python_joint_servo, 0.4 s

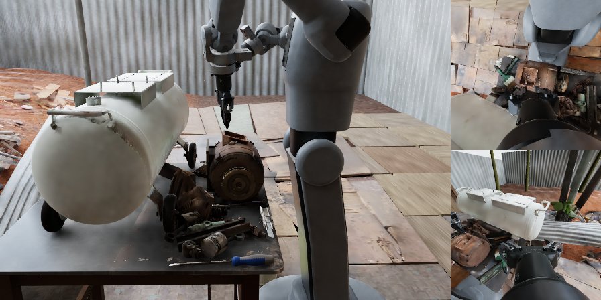R joints -142 48 112 122 54 -32 -49, 304 -462 343, 76 30 -58, 37 -93 1, 102. L joints 118 74 -81 -121 -36 2 40, 275 -48 248, -6 -23 -97, -22 95 -22, 27. Camera 327 1257 572, -4 -95 -30, -100 4 0
right.servo_j([-2.486, 0.830, 1.952, 2.121, 0.950, -0.562, -0.854])
right.gripper.move(0.102)
left.servo_j([2.054, 1.295, -1.412, -2.105, -0.624, 0.027, 0.701])
left.gripper.move(0.027)

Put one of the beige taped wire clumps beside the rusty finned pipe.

left.servo_j([2.094, 1.346, -1.479, -2.072, -0.580, 0.044, 0.780])
left.gripper.move(0.026)
